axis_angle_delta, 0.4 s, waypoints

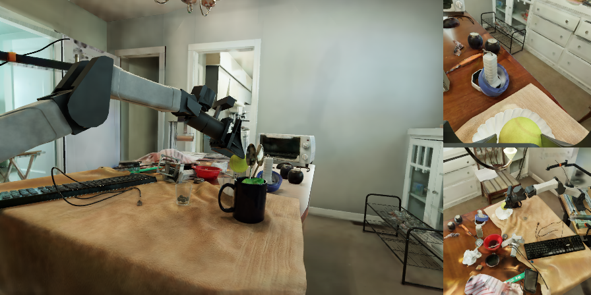R 680 100 147, 88 -24 -42, -20 -97 13, 57. Camera 177 -388 235, 67 74 -9, 74 -67 5

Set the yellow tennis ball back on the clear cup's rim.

position: -5.9 2.6 6.2; rotation: 0.27 0.23 0.93 16.8; gripper: 5.0
